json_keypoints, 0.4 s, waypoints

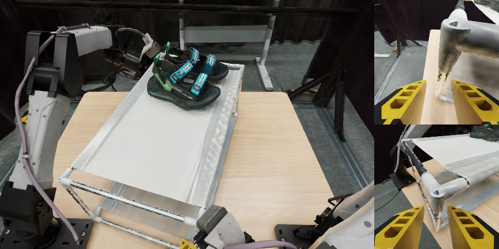R -33 -29 133, 64 68 -35, 73 -68 0, 36. L 496 88 112, -2 -90 -44, -100 0 5, 40. Camera -163 -26 548, 69 4 -72, 3 -100 -2
{"right": {"points": [-109.5, -111.4, 175.0, -53.3, -10.1, 132.8, -12.1, -48.7, 133.1]}, "left": {"points": [498.1, 195.6, 164.7, 466.0, 87.9, 113.0, 525.6, 88.1, 110.0]}}

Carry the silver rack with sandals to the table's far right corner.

{"right": {"points": [-109.0, -110.1, 174.2, -52.2, -9.8, 130.6, -11.3, -48.3, 131.6]}, "left": {"points": [496.8, 194.1, 174.1, 466.7, 86.6, 121.2, 525.2, 86.8, 119.8]}}
